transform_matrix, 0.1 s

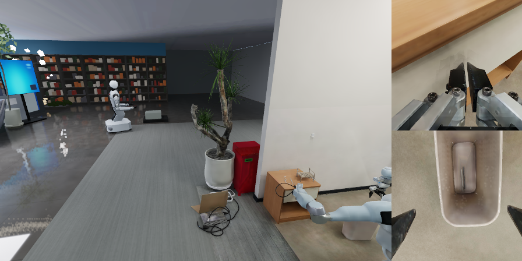R 375 -359 351, 3 10 -99, 97 -23 0, 101. L 669 201 308, 65 -51 -57, -61 -79 0, 5. Camera -629 1500 1481, 93 -20 -32, -22 -98 0
right matrix: 0.230 0.973 0.028 0.375 0.968 -0.232 0.099 -0.359 0.103 0.005 -0.995 0.351; gripper: 0.101
left matrix: 0.449 -0.615 0.648 0.669 -0.350 -0.789 -0.505 0.201 0.822 0.000 -0.570 0.308; gripper: 0.005

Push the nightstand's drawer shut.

right matrix: 0.230 0.973 0.029 0.375 0.968 -0.232 0.100 -0.358 0.104 0.005 -0.995 0.351
left matrix: 0.450 -0.614 0.649 0.676 -0.351 -0.790 -0.503 0.201 0.821 -0.001 -0.571 0.307
